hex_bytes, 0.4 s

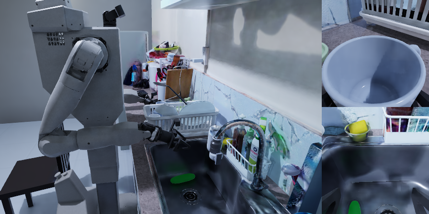R 126 544 961, 92 38 11, 13 -3 -99, 89. L -2 576 1536, 73 24 -64, -66 0 -75, 78. Camera 826, 0 34 94, 100 0 0

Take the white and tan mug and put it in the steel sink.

A397D36FA8E289F7EB027B8984D75581C7E383E933
